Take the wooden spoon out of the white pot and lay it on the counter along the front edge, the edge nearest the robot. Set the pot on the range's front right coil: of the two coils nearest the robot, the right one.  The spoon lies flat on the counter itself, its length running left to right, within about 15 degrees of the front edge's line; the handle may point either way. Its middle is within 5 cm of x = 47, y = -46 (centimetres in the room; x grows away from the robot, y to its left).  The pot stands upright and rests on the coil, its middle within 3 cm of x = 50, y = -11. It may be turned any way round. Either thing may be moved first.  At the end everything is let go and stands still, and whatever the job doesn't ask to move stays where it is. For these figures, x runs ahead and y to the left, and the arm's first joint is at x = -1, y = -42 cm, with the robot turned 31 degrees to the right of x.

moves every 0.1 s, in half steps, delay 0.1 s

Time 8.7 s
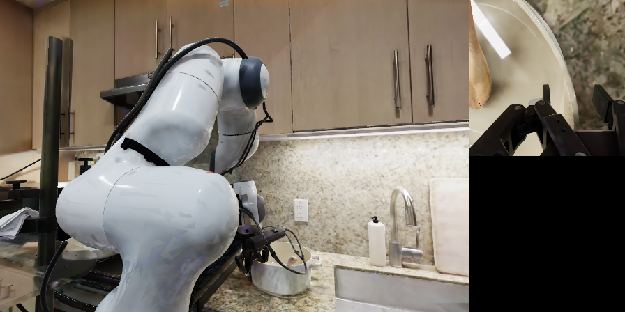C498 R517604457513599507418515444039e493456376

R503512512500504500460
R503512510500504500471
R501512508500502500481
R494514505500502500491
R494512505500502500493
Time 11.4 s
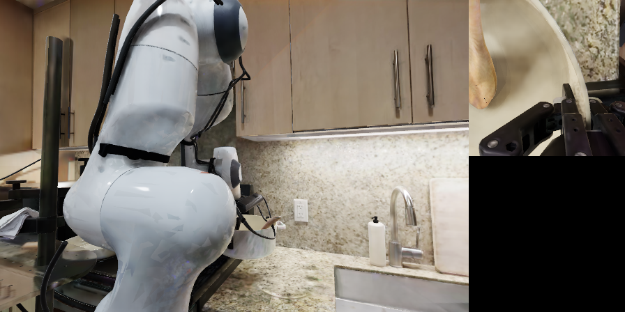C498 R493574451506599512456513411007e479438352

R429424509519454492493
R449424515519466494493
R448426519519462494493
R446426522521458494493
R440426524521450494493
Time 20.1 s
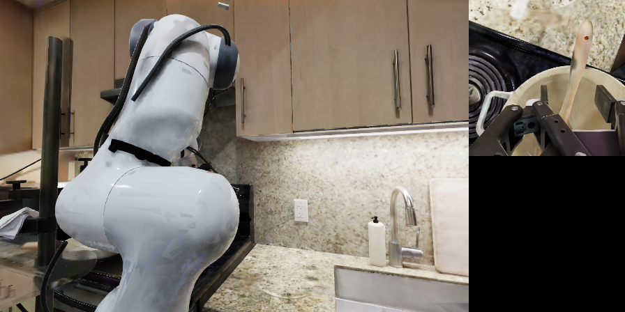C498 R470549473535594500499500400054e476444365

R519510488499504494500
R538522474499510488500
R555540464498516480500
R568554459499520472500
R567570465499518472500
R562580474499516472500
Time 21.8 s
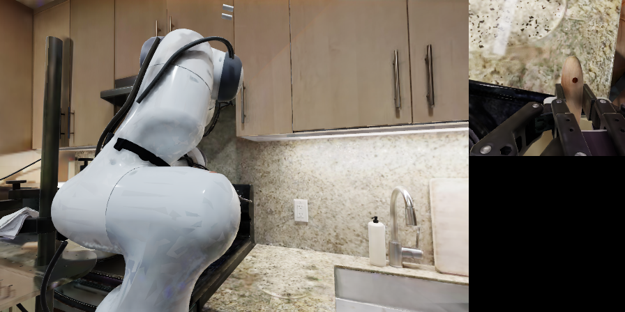C498 R484565466548587490483498402023e479448370

R551462491510496537490
R557454482512496543490
R554452478513494545490
R548454475515494545490
R542458474514492543490
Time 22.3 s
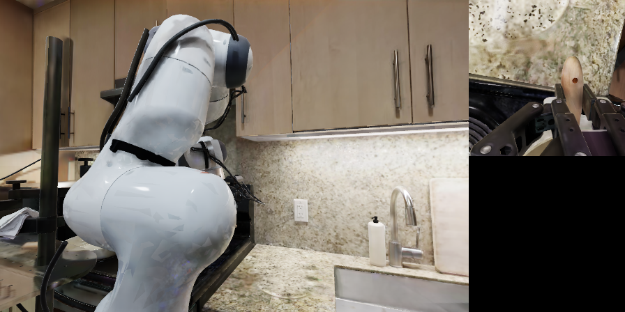C498 R494559466521597493481497402023e483444363

R542460474514492539490
R544460475511492533490
R530472479510494521490
R517484484507494509490
R503492486506494501490
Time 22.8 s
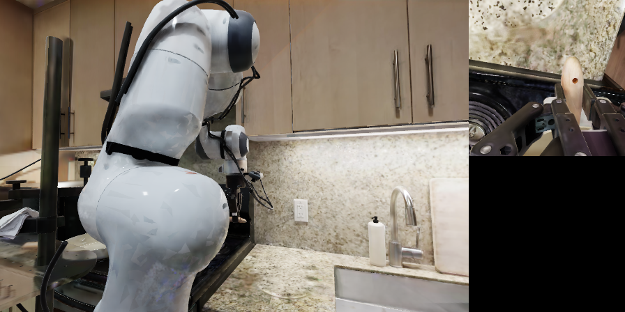C498 R501553465500600498482498402023e485441357

R495498486504494500490
R497498486504494498490
R501496486504494498490
R503496486504496498490
R505496485504496498490
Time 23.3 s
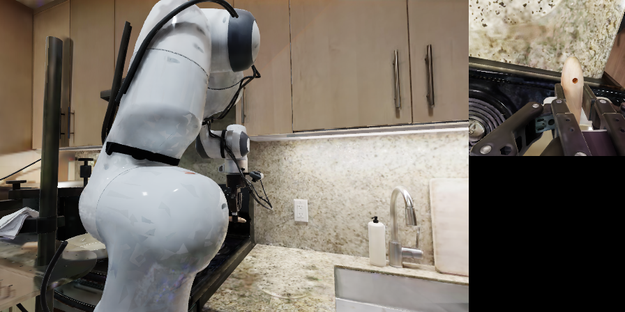C498 R500553465499600498482498402023e485441356

R505496485504496498490
R505496485504496498490
R505496485504496498490
R505496485504496498490
R505496487504496498490
R503496492
R502498496
hold
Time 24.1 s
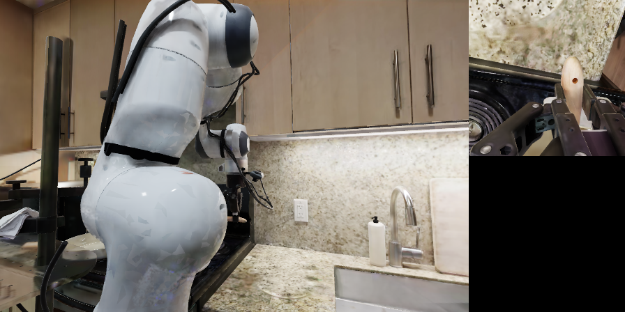C498 R501553463501600499484499401023e485440355

hold
hold
hold
hold
hold
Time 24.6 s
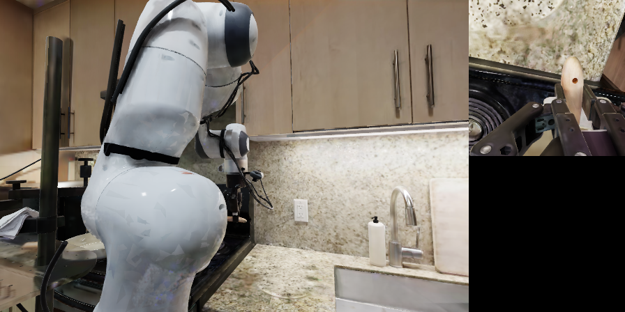C498 R501553463501600500484500401023e484440354

hold
R522500484
R545500467500504500490
R567498449500506500490
R578498440500508500490
R582496435500508498490
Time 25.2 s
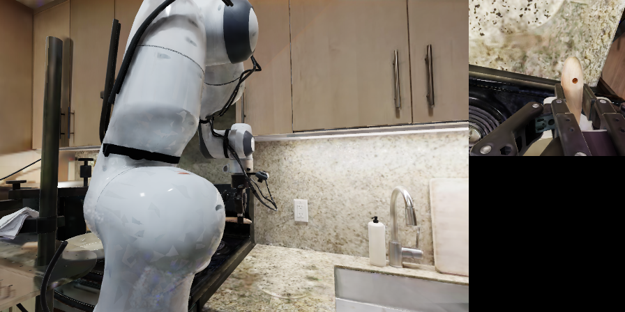C498 R508553458500600500482500402023e484439352

R555496452502506498490
R553496452502506498490
R555496450500508498490
R567496443500508498490
R552496457500506498490
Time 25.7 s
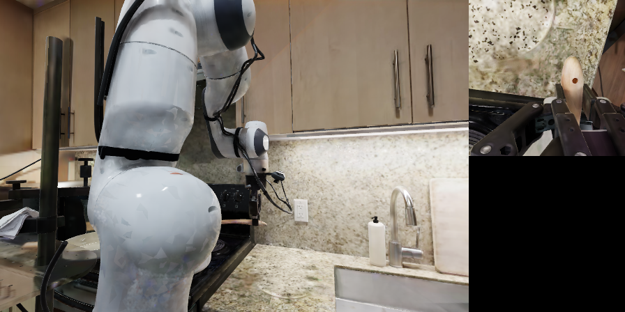C498 R520553448500600500477500403023e483437347

R556496454500508500490
R558498454500508500490
R567498447500510500490
R552498459500508498490
R554498456500508498490
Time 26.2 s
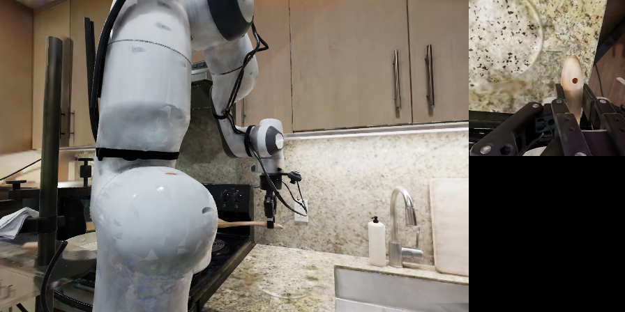C498 R532553439500600500472500404023e483436344

R556498454500508500490
R565498447500508500490
R552498459
R554508458500506500490
R554518458500506500490
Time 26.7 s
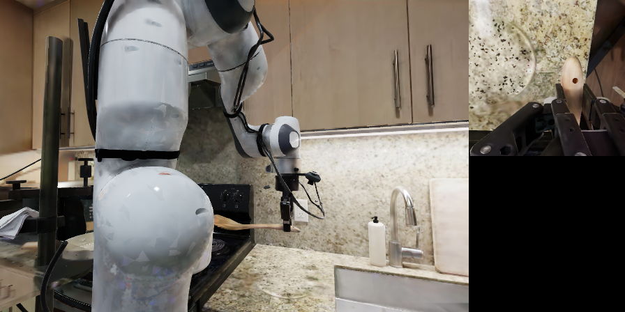C498 R543553431500600500467500406023e484436342

R562528454500506500490
R560548456
R553568463
R545586471500502500490
R533570485
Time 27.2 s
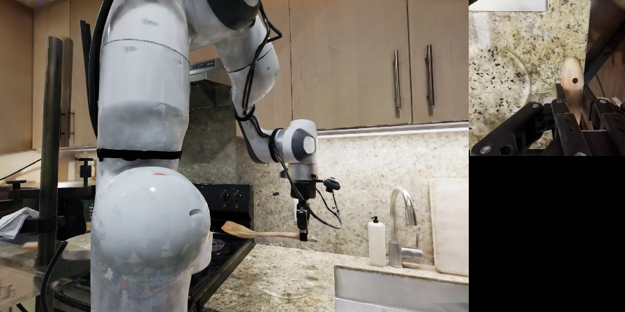C498 R553561422501600501464501407023e487436342

R523578492
R518584498
R514596501
R512578501
R510584503
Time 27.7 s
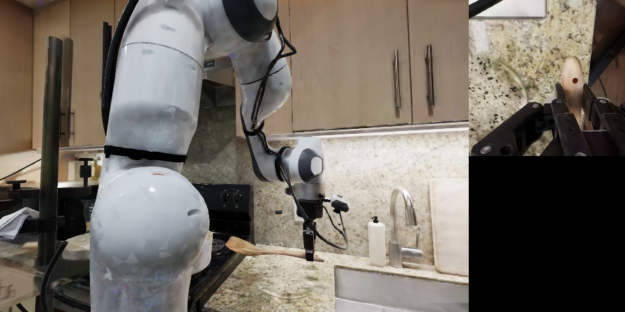C498 R555574420500600502464502407023e495440345

R509588505
R507600505
R505582506
R505588508
R505592510
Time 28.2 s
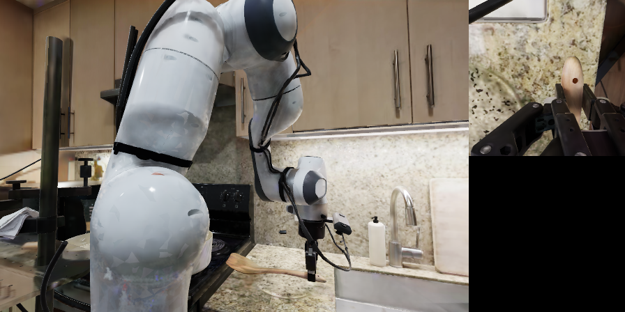C498 R555588420500600502464502407023e503445350

R505598510
R505606512
R505612512
R507602513
R510592515
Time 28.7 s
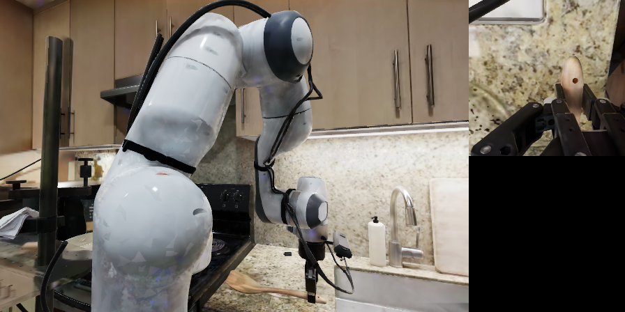C498 R555603419500600502464502407023e511451355

R512572515
R512556515
R509540513
R509530511
R509522511494500499531
